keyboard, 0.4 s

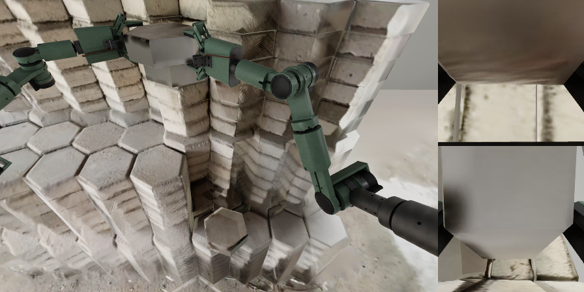R -91 189 646, -67 -1 74, 0 -100 -1, 74. L -247 190 765, 86 -1 51, 1 100 -1, 74. Base. Head -4 42. Camera 1548, 0 66 75, 100 0 0

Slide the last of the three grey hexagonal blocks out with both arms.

R> d11 s19 L> a15 s12 B 0 0 -0.3
